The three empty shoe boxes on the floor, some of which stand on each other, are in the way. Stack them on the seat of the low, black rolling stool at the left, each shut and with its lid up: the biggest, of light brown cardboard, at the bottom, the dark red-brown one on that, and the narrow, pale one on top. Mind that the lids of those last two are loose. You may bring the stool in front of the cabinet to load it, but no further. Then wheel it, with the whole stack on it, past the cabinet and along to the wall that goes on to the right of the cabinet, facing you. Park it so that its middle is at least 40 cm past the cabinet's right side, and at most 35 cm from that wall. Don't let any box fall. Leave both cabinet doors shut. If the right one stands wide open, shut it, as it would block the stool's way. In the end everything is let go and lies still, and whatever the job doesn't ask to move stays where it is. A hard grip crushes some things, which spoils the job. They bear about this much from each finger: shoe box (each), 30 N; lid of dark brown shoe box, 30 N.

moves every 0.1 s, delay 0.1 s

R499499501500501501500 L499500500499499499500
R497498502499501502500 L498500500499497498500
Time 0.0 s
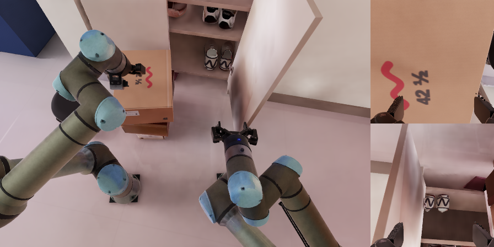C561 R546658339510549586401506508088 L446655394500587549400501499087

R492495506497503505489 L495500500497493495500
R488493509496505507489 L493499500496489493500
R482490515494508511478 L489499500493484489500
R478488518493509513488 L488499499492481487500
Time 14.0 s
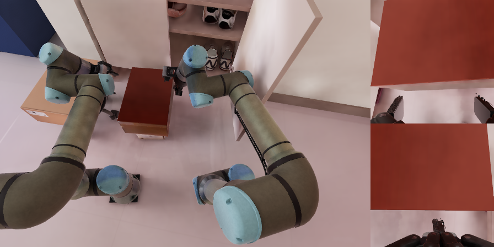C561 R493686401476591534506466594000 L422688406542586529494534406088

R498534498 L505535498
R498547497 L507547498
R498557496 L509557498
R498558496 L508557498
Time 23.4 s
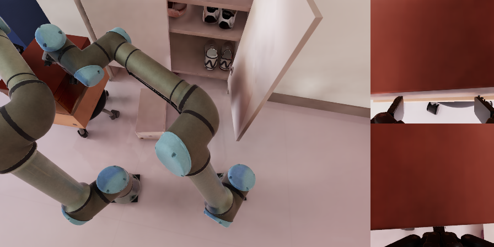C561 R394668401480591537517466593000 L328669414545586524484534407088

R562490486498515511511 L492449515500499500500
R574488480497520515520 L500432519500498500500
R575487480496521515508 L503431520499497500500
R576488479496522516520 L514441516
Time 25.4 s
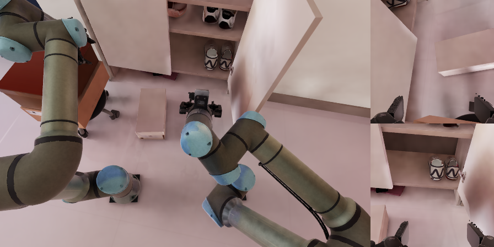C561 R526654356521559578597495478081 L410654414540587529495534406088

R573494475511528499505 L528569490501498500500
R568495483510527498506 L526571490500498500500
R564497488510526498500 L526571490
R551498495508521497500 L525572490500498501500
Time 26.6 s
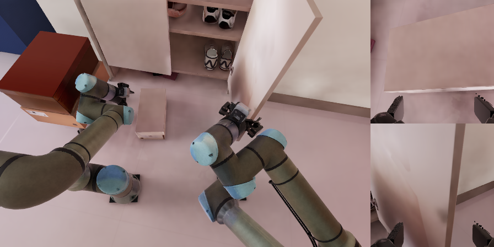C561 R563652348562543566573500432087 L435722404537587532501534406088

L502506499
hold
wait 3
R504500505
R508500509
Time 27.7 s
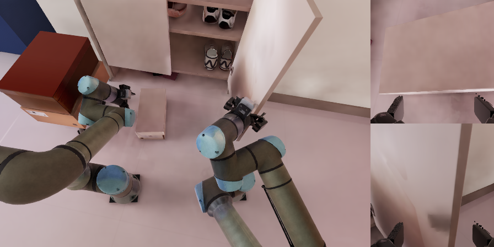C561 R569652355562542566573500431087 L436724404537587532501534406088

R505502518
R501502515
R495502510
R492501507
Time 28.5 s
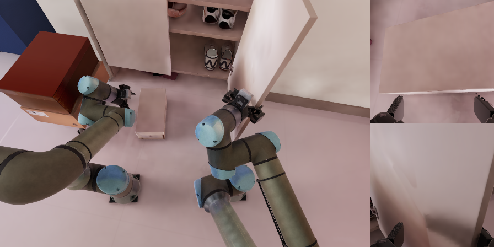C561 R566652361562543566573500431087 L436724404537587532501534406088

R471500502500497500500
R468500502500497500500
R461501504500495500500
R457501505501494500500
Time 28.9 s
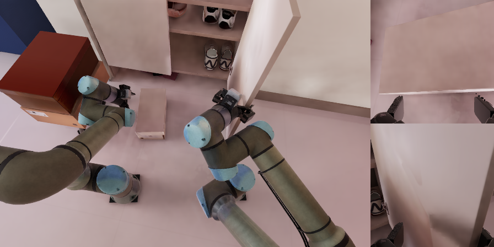C561 R555652362560543568575500434087 L436724404537587532501534406088

R451501508500492500500
R449500509500491500500
R447500512500490500500
R447501513500489500500
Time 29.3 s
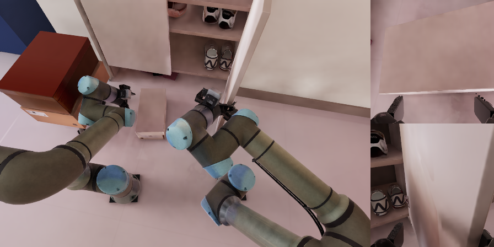C561 R537652365552542574582500443087 L436724404537587532501534406088

R447501517500489500500
R448501519500488500500
R450502520500488500500
R453502521500488500500
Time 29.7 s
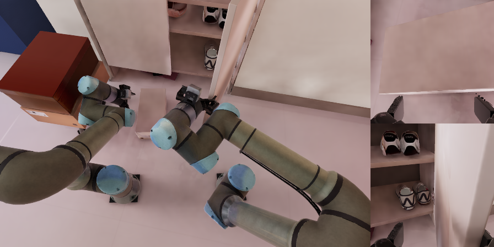C561 R519652371541542581589500455087 L436724404537587532501534406088

R456502522499489500500
R457501524499489501500
R459501526499488501500
R461502528500488500500
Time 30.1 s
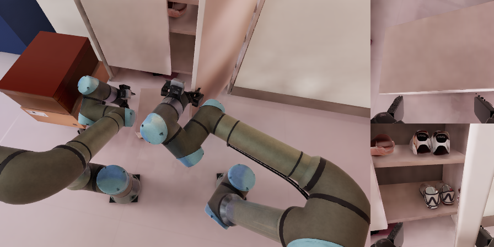C561 R504652380529542586595500467087 L436724404537587532501534406088

R464502530500488500500
R464502531499489500500
R467501532499489500500
R468502533499488500500
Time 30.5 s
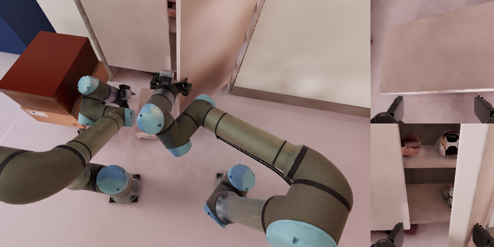C561 R491652391517542589598500481087 L436724404537587532501534406088

R472502535500488500500
R473501536500488500500
R476501537500489500500
R478501538500488500500
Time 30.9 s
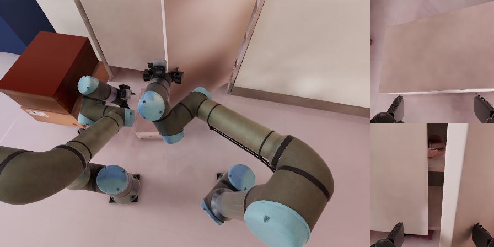C561 R482652403505542591600499495087 L436724404537587532501534406088

R482501539499488501500
R484501539499488500500
R486501539499489500500
R488502540500488500500
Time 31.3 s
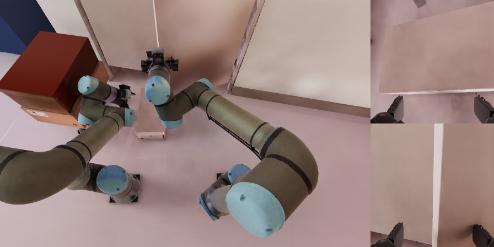C561 R477652417492543590600499509087 L436724404537587532501534406088

R491501540500488501500
R494501539500488501500
R497500536500489500500
R499501534500489500500
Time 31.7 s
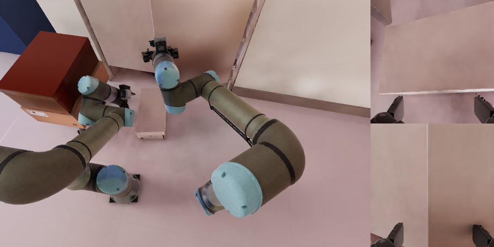C561 R475652430481542588598500521087 L436724404537587532501534406088

R501501531500490500500
R501501528500491500500
R502501523500493500500
R502500520500493500500
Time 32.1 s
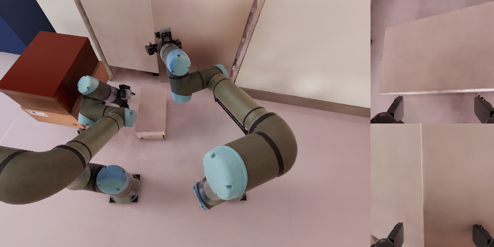C561 R475652442470542585594499533087 L436724404537587532501534406088

R502501516500494501500
R502500513500495500500
R501501510500496500500
R501500508500497500500
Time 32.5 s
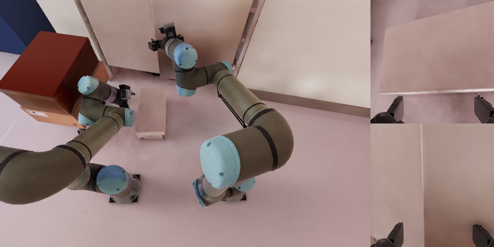C561 R477652447465542584592499539087 L436724404537587532501534406088

R501501507
R500501505500498501500
R499501503
hold
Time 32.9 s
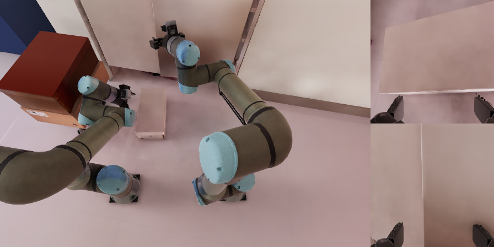C561 R477652449463542583591500541087 L436724404537587532501534406088

hold
hold
R499501501
R500500503
R501500504
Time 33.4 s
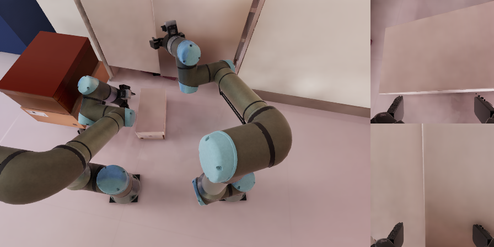C561 R477652449463542583591500541087 L436724404537587532501534406088

R501499505
R500500503
hold
hold
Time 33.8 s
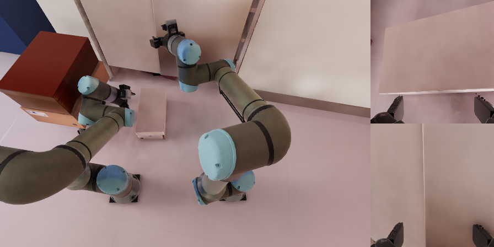C561 R477652450463542583591500541087 L436724404537587532501534406088

hold
R501500503
R501500505
R502500507
R502500507
R502500505
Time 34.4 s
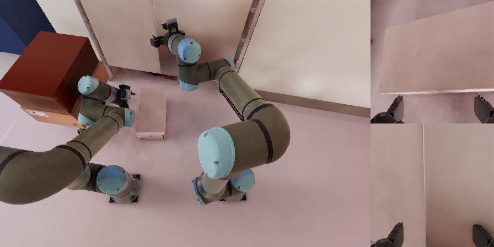C561 R478652452463542583591500541087 L436724404537587532501534406088

R501500503
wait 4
R500500503
R501500505
R501500507
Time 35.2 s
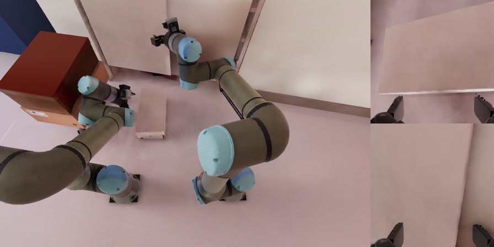C561 R478652454463542583591500541087 L436724404537587532501534406088

R502500507
R501500505
R501500503
hold
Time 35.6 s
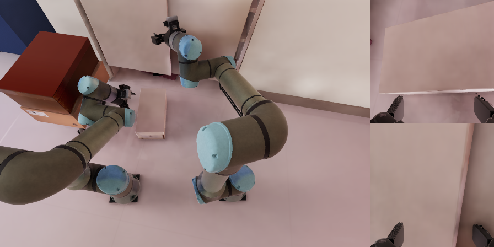C561 R478652456463542583591500541087 L436724404537587532501534406088

hold
R501503492499497499500
R502505484499495498500
R503517469497488496486
R504525461497484495486
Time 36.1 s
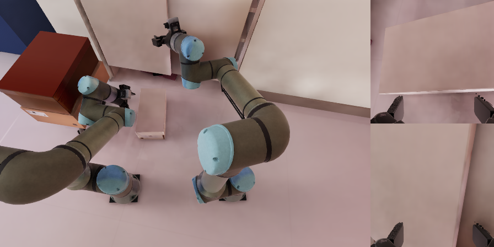C561 R479654451459544580588499547086 L436724404537587532501534406088

R504541456496478493472 L500500499
R503548458496476492484 L501500499
R503556460495474492468 L501500498
R503557460495474492482 L501500498
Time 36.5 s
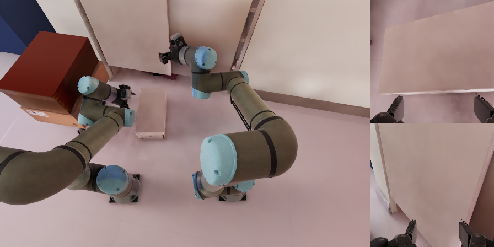C561 R480671436442553562571495570056 L436724404537587532501534406088

R503559460495474492468 L501500498
R502558460495474492483 L501500498
R503558461495474492468
R503558461495474492482 L501499498
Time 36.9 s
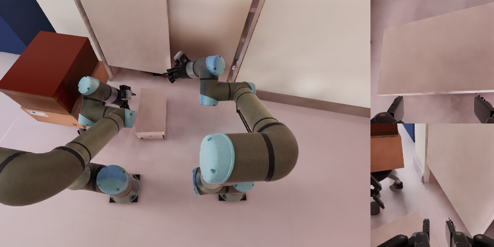C561 R481689423432561541547494588023 L436724403537587532501534406088

R504559461495474492478
R503559460494474492493 L501500498500499500500
R503552464495477493495
R503546469496479493500 L501500499
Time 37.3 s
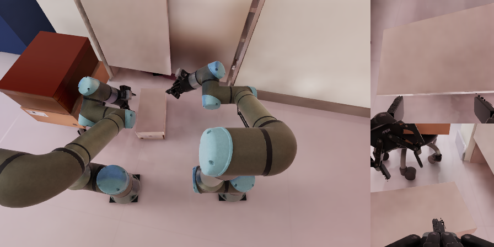C561 R482712408430571510513498599000 L436724402537587532501534406088

R503532479498486495500
R502523485498490496500
R501510494499496498500
R501506497
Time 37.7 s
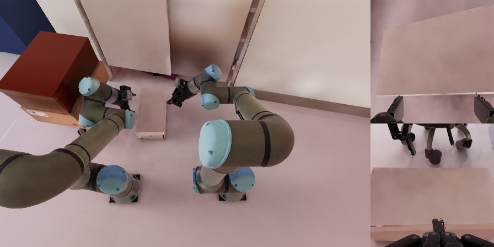C561 R483721402433574499498500600000 L437724402537587532501534406088

hold
hold
hold
R500508499 L500508499
R499515499 L500515499
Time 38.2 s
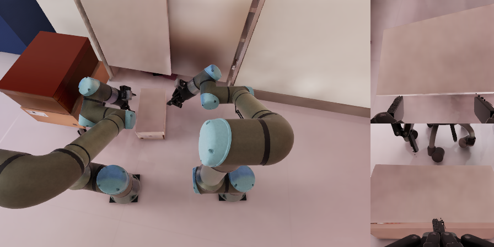C561 R483722402433574499498500600000 L437724402537587532501534406088

R498534499 L499534499
R497546500 L499545500
R497556499 L499556499
R496556499 L499555499
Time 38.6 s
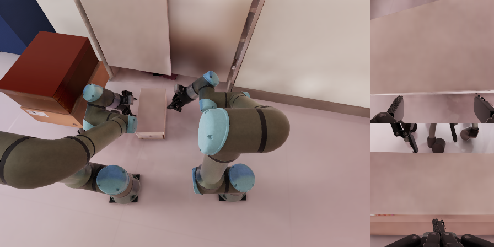C561 R482736402433574499498500600000 L437738402537587532501534406088

R495546499 L501547499
R494537499 L502537500
R492519499 L506519500
R491510499 L507510500
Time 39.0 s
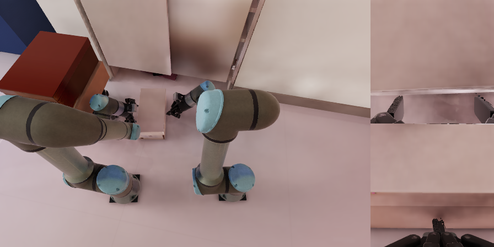C561 R480750402433574499498500600000 L437752402537587532501534406088

R492501499 L508501500
R494501500 L506501500
R497500500 L503500500
R498500500
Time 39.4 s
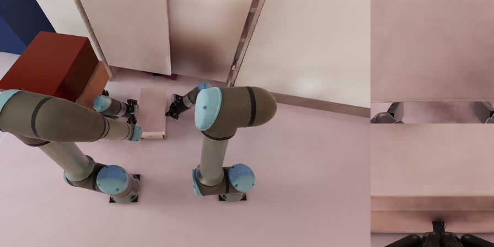C561 R478751402434575499498500600000 L439753402536587532502534406088

R500500500 L500500500
R500500500 L500500500
R501505500
R500504500
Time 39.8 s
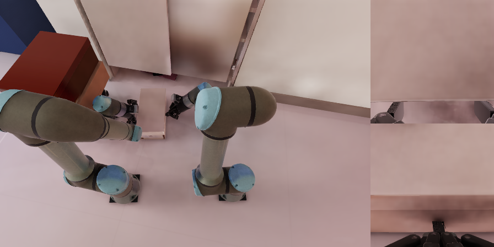C561 R478751402434575499498500600000 L439753402537587532501534406088

R499503500
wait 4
L499500500
hold
hold
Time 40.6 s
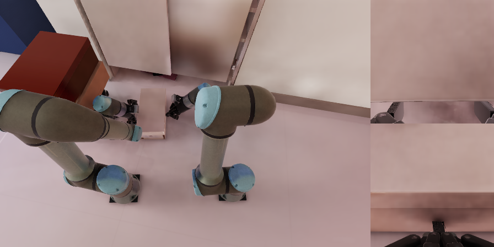C561 R478752402433575498498500600000 L439753402537587532501534406088

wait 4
R500499500
R501497499
R502495499
R502497500
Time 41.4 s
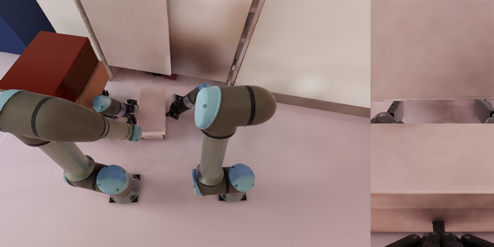C561 R478751401433574498498500600000 L439753402537587532501534406088

R501499500
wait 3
R499500501
L501500500
R499500500
R499500500 L502500500
R498500500
R498500500 L502500500
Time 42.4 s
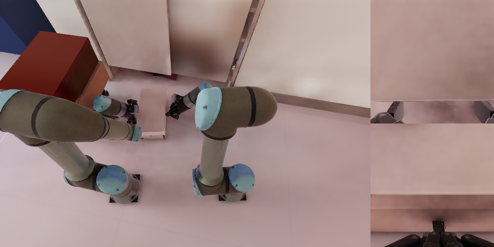C561 R478750401433574499498500600000 L439753402537587532501534406088

hold
R499500500 L502500500
R499498500 L502498500
R499497500 L502497500
R499491499 L502491500
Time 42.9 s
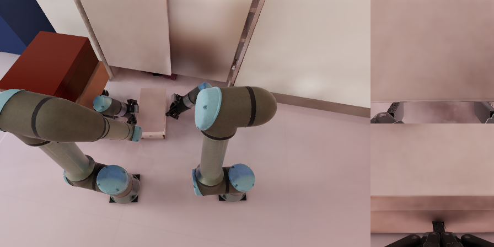C561 R478750401433574499498500600000 L439753402536587532502534406088

R499486500 L502486500
R499485500 L502484500
R499488500 L502487500
R499493500 L503493500
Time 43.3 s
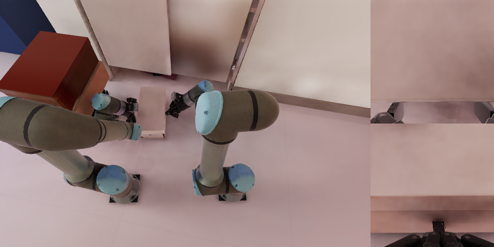C561 R478746401433574498498500600000 L439748402536588532502534406088

R499496500 L503496500
L503499500
L502499500
L502499500
L502499500
L503499500
L503499500
L503499500
L503499500
L503499500
L503499500
L503499500
R498496500 L502496500
R497493500 L501493500
R495486500 L498485500
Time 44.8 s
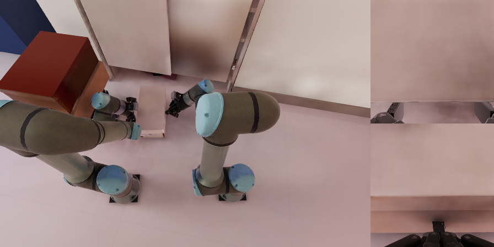C561 R478744401433575498498501600000 L439747402536588532502534406088

R493480499 L497480500
R490471499 L494470499
R489465498501501500500 L492465499
R487461498 L491460499
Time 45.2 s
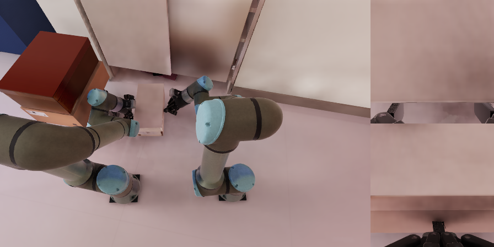C561 R475736401433574499499500600000 L436738402536588532502534406088

R487460498 L491460500500502499500
R487460499 L490459500
R487460499 L491459500
R487460499 L491460499
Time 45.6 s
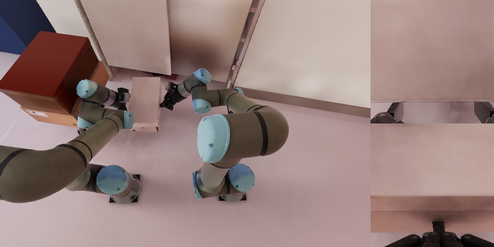C561 R471723401433574500499500600000 L432726402537588531501534406088

R487460499500501500500 L491460500
R487459499 L491460500500502499500
R487459499 L491460500
R487460498 L491460499
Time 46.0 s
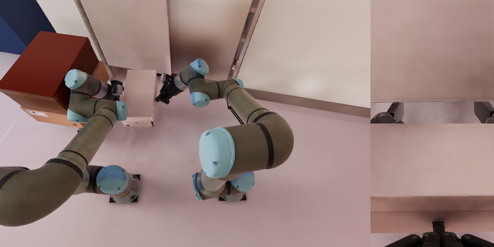C561 R467710400433574500500500600000 L428712402537588531500534406088

R487460499500501500500 L491460499
R487460499 L491460500
R487459499 L491460500
R487459498 L490460500501502499500
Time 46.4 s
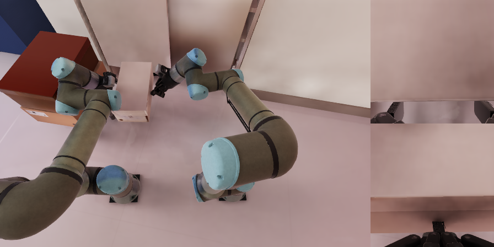C561 R462694400433575500501501600000 L423696402537588531499533406088

R487459498 L490460499
R487460498501501500500 L490460500
R487460499 L491460499
R487460499 L491461500
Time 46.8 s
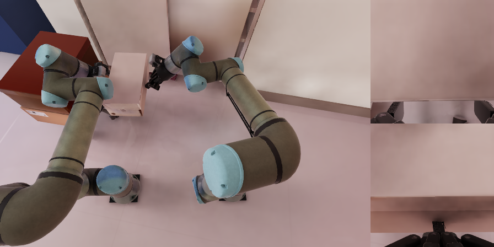C561 R458680400433574502502500600000 L419682402538587531498534406088

R487460499 L491461500
R487460498 L491460500500502499500
R487460498 L491460500
R487460498500501500500 L491461500
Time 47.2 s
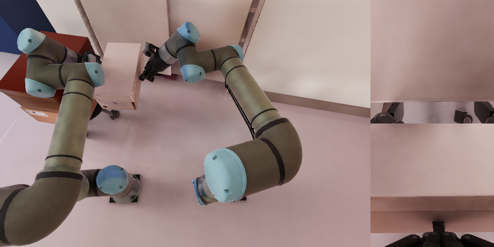C561 R453666399433574502502500600000 L415668402538587531497534406088

R487461499 L491461500
R487461499 L490461500
R487461499 L490461500
R485463499 L488463500500501500500
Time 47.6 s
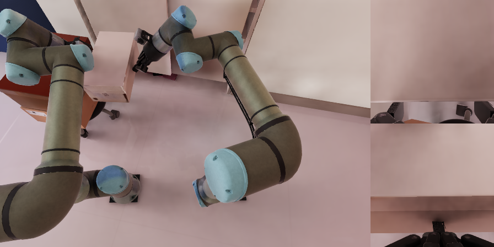C561 R449651399433574502503500600000 L410654402538587531497534406088

R483466499500501500500 L487466501
R480470500 L483469502500502500500
R477472500500502500500 L481472502
R474476500 L478475503500503499500
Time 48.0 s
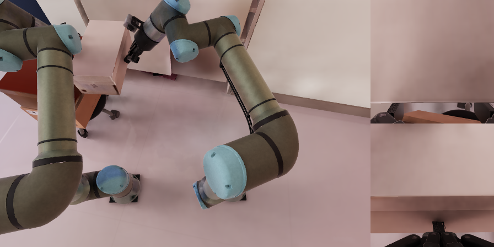C561 R443640399433574503505500600000 L404642402538587530495534406088

R472479501 L476478503
R469483501500501500500 L473483504
R466485502500502500500 L470485504500502499500
R463489502500503500500 L467489505
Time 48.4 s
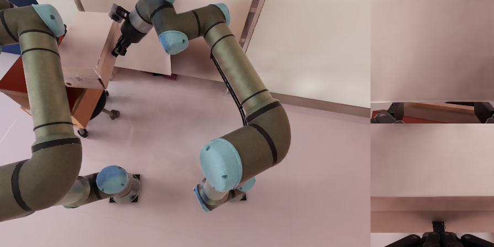C561 R432633400433574504507500600000 L394636403539587529494534406088

R461491502 L465490506500503499500
R459494502501502500500 L464494505500503499500
R458495502501502500500 L463494506500503499500
R458496503 L462496506500503499500
